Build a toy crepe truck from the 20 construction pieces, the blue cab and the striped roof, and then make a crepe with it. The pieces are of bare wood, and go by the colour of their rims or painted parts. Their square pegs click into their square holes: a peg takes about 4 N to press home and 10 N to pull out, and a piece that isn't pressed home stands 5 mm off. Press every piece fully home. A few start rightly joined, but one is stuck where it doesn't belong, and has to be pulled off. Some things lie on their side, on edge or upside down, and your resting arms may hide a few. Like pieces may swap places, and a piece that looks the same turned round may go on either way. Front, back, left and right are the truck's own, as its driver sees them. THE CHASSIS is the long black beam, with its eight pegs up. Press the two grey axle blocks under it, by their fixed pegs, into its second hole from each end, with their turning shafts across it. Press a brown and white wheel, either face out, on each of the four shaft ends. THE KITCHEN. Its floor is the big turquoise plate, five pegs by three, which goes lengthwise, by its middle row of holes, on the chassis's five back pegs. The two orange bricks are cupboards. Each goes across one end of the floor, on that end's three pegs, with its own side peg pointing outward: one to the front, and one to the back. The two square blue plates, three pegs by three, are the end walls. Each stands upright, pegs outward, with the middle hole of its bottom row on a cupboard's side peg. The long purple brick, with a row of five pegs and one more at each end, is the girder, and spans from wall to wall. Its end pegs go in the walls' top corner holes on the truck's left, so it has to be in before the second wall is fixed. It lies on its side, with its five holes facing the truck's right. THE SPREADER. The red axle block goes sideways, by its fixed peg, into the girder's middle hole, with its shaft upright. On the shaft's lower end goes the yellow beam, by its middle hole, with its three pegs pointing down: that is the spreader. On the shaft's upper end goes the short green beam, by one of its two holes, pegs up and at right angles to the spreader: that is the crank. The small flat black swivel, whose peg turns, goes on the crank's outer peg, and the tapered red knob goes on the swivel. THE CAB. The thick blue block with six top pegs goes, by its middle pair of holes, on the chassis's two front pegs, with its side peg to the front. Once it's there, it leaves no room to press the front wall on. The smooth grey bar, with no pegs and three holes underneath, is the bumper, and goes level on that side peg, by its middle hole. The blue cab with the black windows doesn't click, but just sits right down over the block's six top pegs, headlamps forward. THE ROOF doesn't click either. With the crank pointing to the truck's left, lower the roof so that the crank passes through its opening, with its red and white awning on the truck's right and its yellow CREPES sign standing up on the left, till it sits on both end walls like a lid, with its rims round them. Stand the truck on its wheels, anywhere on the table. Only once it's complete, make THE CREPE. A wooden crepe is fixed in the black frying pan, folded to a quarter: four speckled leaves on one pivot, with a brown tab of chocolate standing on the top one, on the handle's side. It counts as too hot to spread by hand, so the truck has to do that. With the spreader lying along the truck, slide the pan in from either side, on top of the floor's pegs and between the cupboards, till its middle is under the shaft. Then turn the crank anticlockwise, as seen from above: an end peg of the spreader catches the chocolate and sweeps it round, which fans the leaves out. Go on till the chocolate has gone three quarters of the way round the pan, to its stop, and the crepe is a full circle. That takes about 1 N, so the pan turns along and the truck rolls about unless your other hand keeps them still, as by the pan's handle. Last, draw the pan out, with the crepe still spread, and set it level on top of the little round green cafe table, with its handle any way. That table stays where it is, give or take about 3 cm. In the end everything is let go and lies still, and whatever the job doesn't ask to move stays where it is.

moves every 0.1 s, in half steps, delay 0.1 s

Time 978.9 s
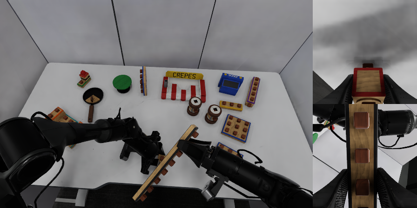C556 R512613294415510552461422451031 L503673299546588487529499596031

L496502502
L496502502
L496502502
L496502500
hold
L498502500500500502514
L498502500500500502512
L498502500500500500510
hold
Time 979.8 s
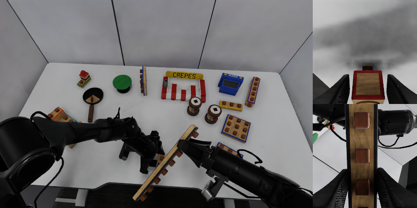C556 R512613294415510552461422451031 L502674300545588487529499596042

L506496498
L506496498
R506492500500502500490 L506496498
R512484497500504502490 L504496500
R516472501500508506490 L498488502
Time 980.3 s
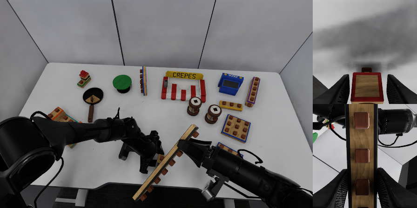C556 R512612294415509552461422451031 L502674300545588488528499596042

R516466505501510508490 L494480502
R513454513499514512490 L488468505
R512440521499516516490 L482456505
R510422525498518520490 L477450510504502500500
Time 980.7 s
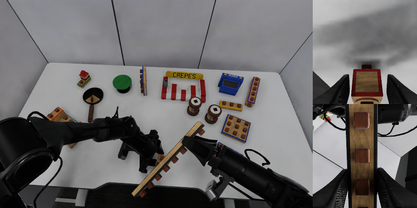C556 R514607295418504557463421452031 L501672300545588488528499596042

R510410523498516524490 L473448514506502500500
R507422519498514522490 L475456514506500502500
R509422513494512525490 L480468522514502501500
R509418509492512529490 L484480529520502502500
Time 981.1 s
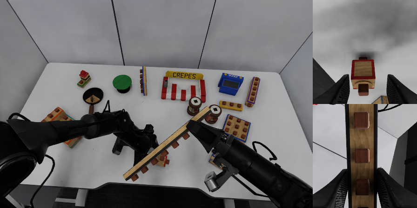C556 R516594299423495564469416455031 L497666303545589490529496596042

R511414507490510529490 L487486535524502502500
R513410507487510535490 L486490549534504501500
R517408507481510538490 L487492561544504501500
R512436503484508527490 L489492547534504501500
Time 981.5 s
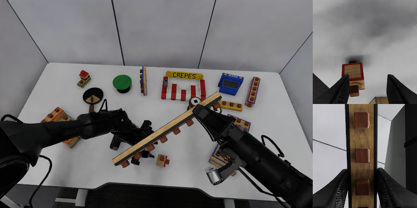C556 R517580300429486569481410461031 L495665308544590500530485594042

R516466521476510524490 L492488549538506501500
R521490537469514520490 L492484553542508501500
R522504551463516521490 L491478565550510502500
R524514558457518519490 L493472569554510502500
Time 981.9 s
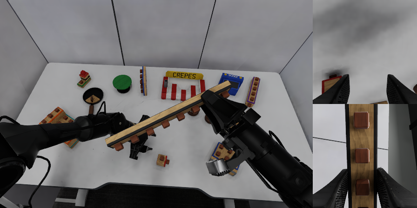C556 R520574303435484575492404473031 L494664317544588517532467589042

R523524560455518519490 L495466565554510502500
R520532559453518520490 L497462562554512502500
R518536553455518519490 L500456556554512502500
R518538549455516521490 L502450552554514502500
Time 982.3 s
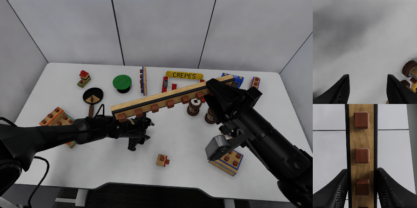C556 R523577312444496583502400496031 L492661328544582538536446576042

R515538545455516519490 L504444548554514502500
R511540543455514519490 L507440546554514500500
R509536535456514523490 L511436541554516500500
R504538532456512523490 L513430537554514498500
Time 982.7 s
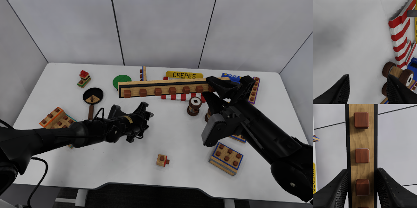C556 R526584319452512587513403520031 L492655337545570556542429556042

R500540528456512523490 L514426529554514498500
R498540524456512523490 L514422525554514500500
R496544524454512524490 L516418521554516500500
R494548527453512522490 L515416517556516500500
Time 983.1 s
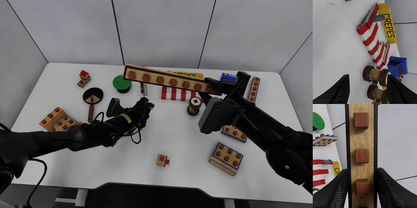C556 R526591324455526585528414542031 L493645343548554569544417534042

R492556529455510519490 L517412511556516498500
R490560529455510517490 L518410505556516498500
R488562527455508519490 L520406497556516496500
R486560525453508520490 L519404491556516496500
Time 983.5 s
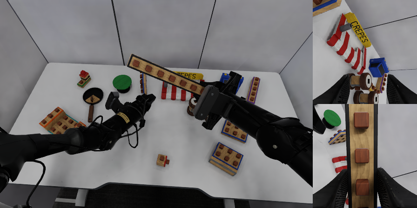C556 R525600328456542579540430559031 L494634346553534577546411507042

R486560523453508522490 L519408485552514496500
R481558519455508521490 L517412481550514496500
R481558517455508521490 L517422481544512495500
R481554515457506521490 L517432483538510495500
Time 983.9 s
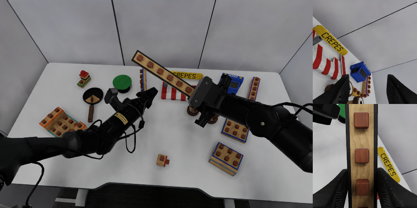C556 R523610332455556570551452572031 L496622346559514580544412483042

R485536511469504516490 L515448485526508496500
R484528507473502514490 L517458491522508496500
R484524507475502514490 L520462495518508497500
R486522505477502512490 L520464499516506497500
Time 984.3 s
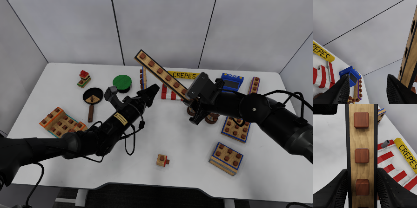C556 R521617334452563561557470576031 L498616345561503579542414471042

R488522503479502512490 L522470504514506499500
R488518503483502509490 L523476508512504499500
R488514503485500509490 L523480508512504499500
R488514503485500509490 L518482505510504499500
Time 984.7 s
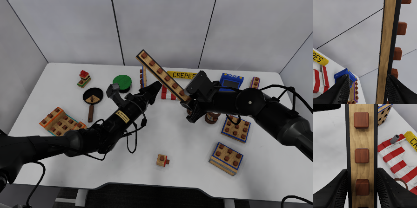C556 R520621336449566555561482577031 L500613346562500579541415467042

R490514503485500509490 L514482499508504499500
R490512501487500509490 L512484497506504500500
R490510501486498507490 L510484497506504500500
R492504499490498505490 L510484495506504500500
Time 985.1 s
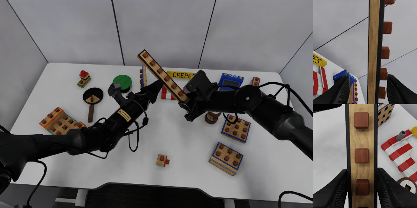C556 R519623336447568551563490577031 L501613347562499578541416466042

R494500498494498502490 L510486495506504500500
R496498496 L508488497
R496498498 L506490498
R496498498 L504494498
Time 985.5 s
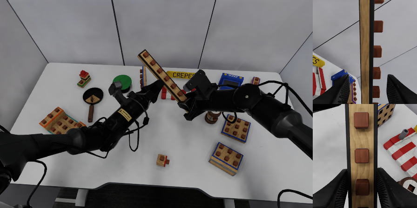C556 R518624337447568550564493577031 L502611347563498578541416464042

R496498498 L502496498
R498498496
hold
hold
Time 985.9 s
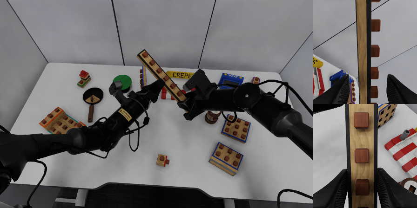C556 R518624336446568549563494578031 L502611346563497577541416463042

hold
hold
hold
L509500509
L517500515498498500500
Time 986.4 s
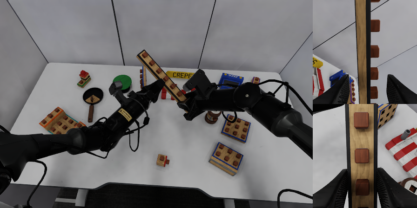C556 R518624336446568549563494578031 L502610347563496577540416463042

L521504518
L519510517
L511514517494498502500
L509512517494498500500
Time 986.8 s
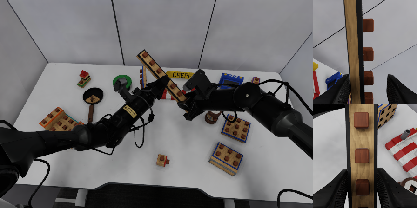C556 R518624336446568549563494578031 L506609349564495577540417461042

L507510517
L507512519
L507512519
L503512516
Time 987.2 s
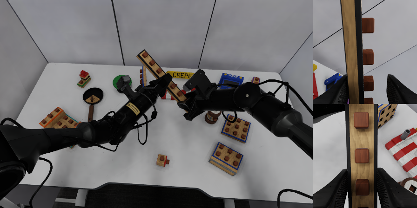C556 R518624336446568549563494578031 L508609351564495577540417461042

L499512512494498502460
L497512508494498502460
L498504504498498500472
L500502502498498500474
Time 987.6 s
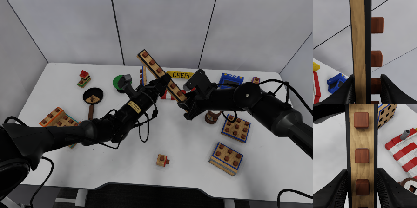C556 R518624336446568549563494578031 L508611352563497577541416463027

L500502502498498500474
L500502502498500500474
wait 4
R500502500500500500514
R500502500500500500512
R500500500500500500510
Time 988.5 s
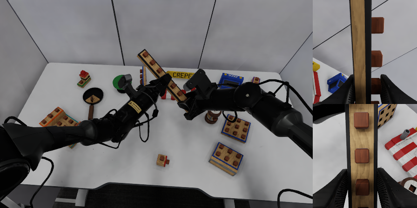C556 R518624336446568549563495577037 L508611352563498577541416464027

hold
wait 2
R506494496
R511486491
R517476485 L496494500500498500490
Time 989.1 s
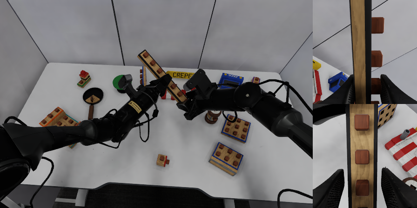C556 R518623336446568549563494578042 L508611352563498577541416464027

R525470480 L492492501496496502490
R535460483498498500500 L490488501492494505490
R541452489498496500500 L488482499490492507490
R551458514498490498500 L487474493486494507490
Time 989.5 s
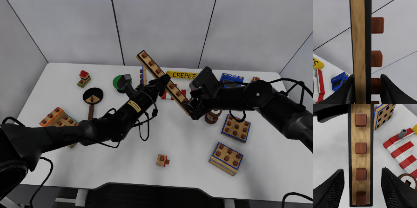C556 R522619334445568548562494578042 L507612353561502579543416468027

R559468538498486498500 L489470487484496507490
R547484535500486498500 L493476486488498505490
R539520535496486498526 L497476480486500505490
R535546535496486500526 L496478474482502505490
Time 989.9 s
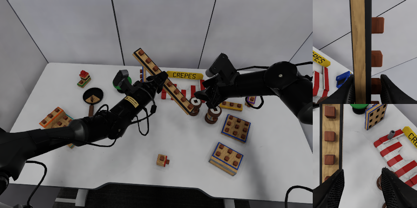C556 R531613339444569546558494581048 L504609352559510580547415477027

R539560541496486500513 L496474470478502506490
R528544530498490502500 L498478476486504503490
R524546526498492502500 L500488478484504503490
R522552528498490502500 L500496478478506506490
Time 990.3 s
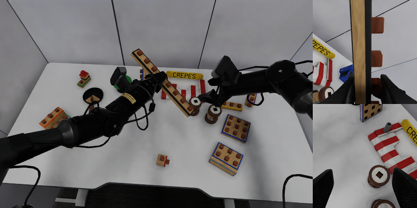C556 R537622345442570542554494584067 L503608349558520579548414486027

R527566534498490502500 L498500476472508506490
R526576532498490502500 L498506478468510506490
R522580526498492502500 L497514484468510506490
R516566521500494502500 L495516490472508506490
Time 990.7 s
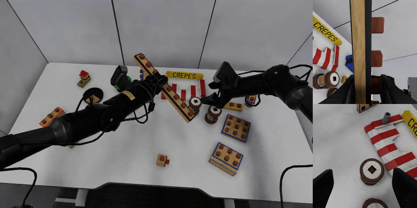C556 R541633350440571538550496587067 L504610346560533573551414497027

R513562519502496502500 L499514486468512502490
R513564519500496502500 L504512480464516499490
R507562517 L514504469462524495490
R499556516 L521498460461530493490
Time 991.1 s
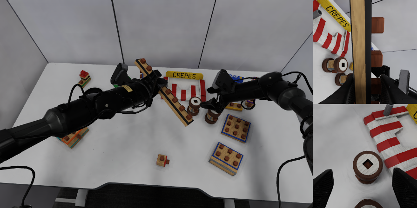C556 R542644352438570535546496589067 L504613344563546562552415510027

R493540517 L528498466463534489490
R487532513 L530502472465536489490
R489520509 L531504486467536484490
R490510505 L532504494467536482490
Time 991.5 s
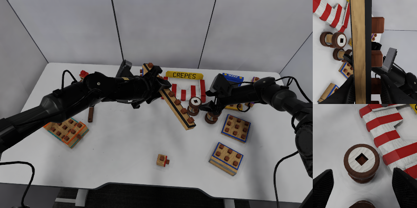C556 R542650354439570536547496588067 L508613340575552541549415520027

R494506502 L526498500472534478490
R496504502 L522492500476532478490
R498504502 L516488499482528477490
R498504502 L512486497486524479490
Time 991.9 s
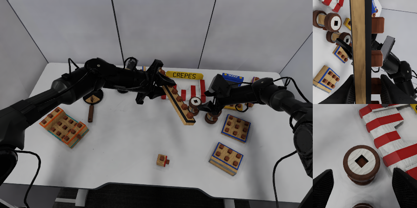C556 R542651355438570536547496588067 L513614342585549522543413526027

R498504500 L505490492491520483490
L501494490493518484490
L497500488497514486490
L495504486497512488490
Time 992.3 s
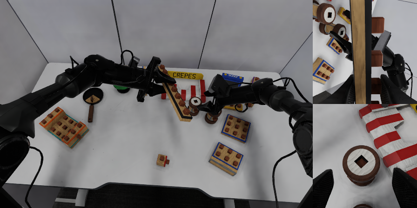C556 R541651355438570536547496588067 L513614342589543514538412528027

L495506484497510490490
L497506484498510494490
L499502484498508494490
L501500486498506496490
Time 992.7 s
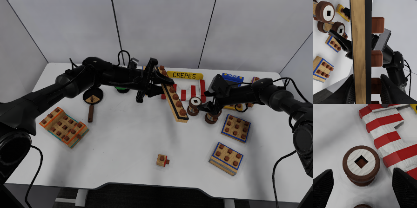C556 R541651355438570536547496588067 L513615342591540511536410527027

L501498486498506496490
L501498486498506496490
L501498486498506496490
L501498488498506496490
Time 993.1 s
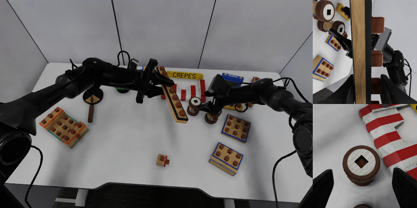C556 R541651355438570536547496588067 L513616342591539510535410527027

L501496492
L500498496
hold
hold
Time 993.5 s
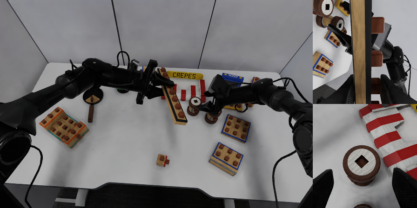C556 R541651355438570536547496588067 L513615340592538508534410527027

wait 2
R488510505502502500500
R481520509
R477524512500504498500
R481520509
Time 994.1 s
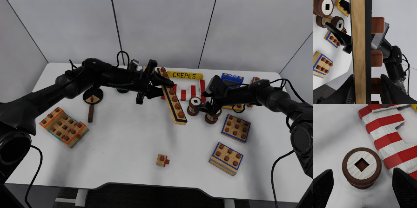C556 R539653355439570537548496588067 L513615340592538508534410527027

R487514509
R489510509
R491508511
R491506513
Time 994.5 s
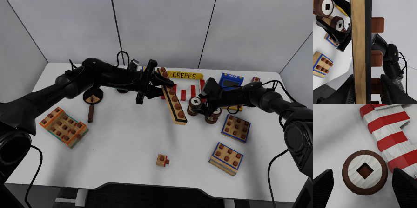C556 R537657356439571536548496588067 L513615340592538508534410527027

R489506515
R491502515
R493498513504502502460
R497494510504502502460
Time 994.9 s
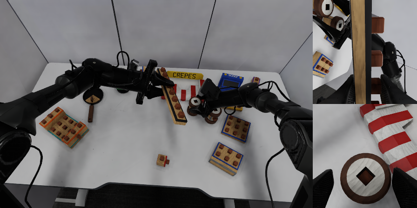C556 R535659357440571536548496588060 L513615340592538508534410527027

R501494508504502502460
R500494506502500500460
R500494504502500500460
R500496504500500500460
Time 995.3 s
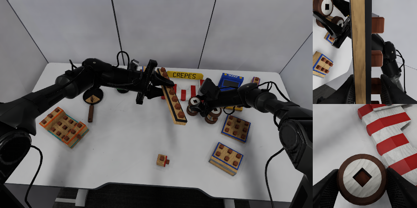C556 R535659358439570537549496587051 L513615340592538508534410527027

R500494504
R500496504
hold
hold
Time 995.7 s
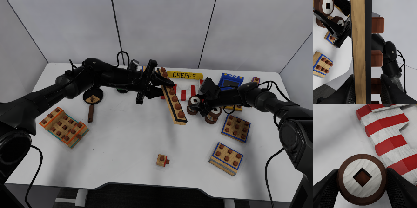C556 R535658358440570538549495587051 L513615340592538508534410527027

hold
hold
R498490498 L504492504
R498480498 L506484506
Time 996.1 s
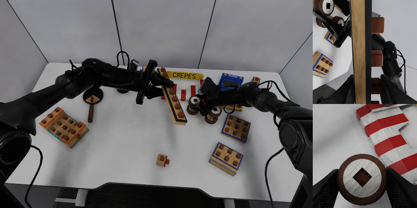C556 R535658358440570538549495587051 L513615340592538508534410527027

R496468496498502504490 L506484506
R494454496496504506490 L504488504
R490452497493508509490 L498500500
R488456497491510513490 L494512496
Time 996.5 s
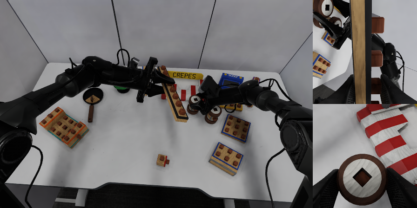C556 R535656358439570537551498586051 L513614341592537509534410528027

R482468495485516517490 L496512496
R479474494481518519490 L498506496
R473474492476522524490
R471472492474526528490
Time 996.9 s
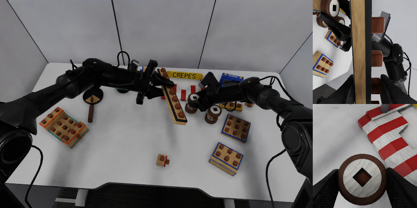C556 R533653358438570536558510581051 L513616340592538508535410527027

R469470492472528530490
R469470492470528530490
R471474490468526530490
R471476488468526528490
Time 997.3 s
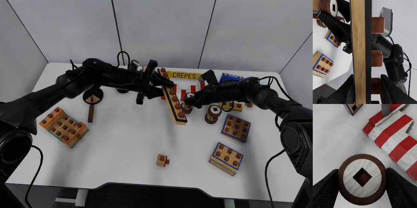C556 R529650358434566535567531568051 L513616340592538508535410527027

R471476490468526528490
R471476488468526528490
R471476488466524529490
R473476488466524529490
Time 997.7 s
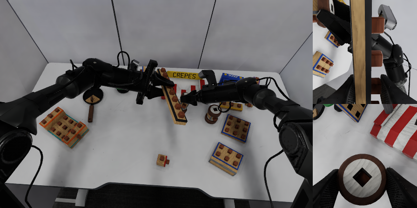C556 R525648357430563534570551550051 L513616340592538508535410527027

R473474488466524529490
R473474488466524529490
R473476488464524529490
R473474488464522529490
